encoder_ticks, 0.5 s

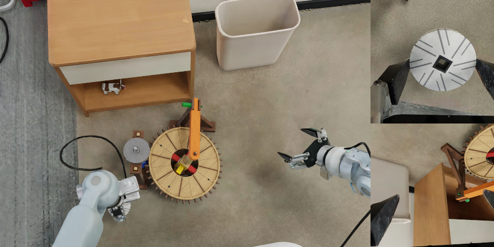R joints 13 -3 -89 117 -115 6 1, 392 -294 297, 59 40 -70, -56 83 0, 99. L joints 58 -55 1 -93 49 36 76, 335 239 77, 0 0 -100, -99 -16 0, 74. Camera 97 64 1443, 33 -6 -94, -18 -98 0
2199,2015,1037,3382,743,2117,2059,99,2705,1425,2060,992,2605,2460,2917,74

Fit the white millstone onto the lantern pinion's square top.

2199,2015,1037,3382,743,2117,2059,100,2683,1432,2078,934,2589,2448,3000,33
